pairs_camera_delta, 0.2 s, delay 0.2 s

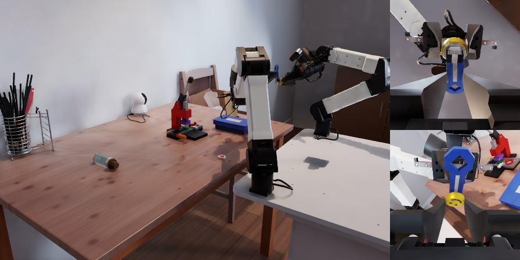R 351 -193 1344, -86 41 -28, -18 27 95, 29. L 320 -220 1348, 91 -30 30, -20 33 92, 19. Camera 502, 1 -94 -33

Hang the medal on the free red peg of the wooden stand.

R: position x=+0 y=-1 z=+0 rotation rx=+0.1 ry=-0.1 rz=+0.2 grip=-29 | L: position x=+0 y=+0 z=-1 rotation rx=+0.5 ry=-0.3 rz=-0.3 grip=-19
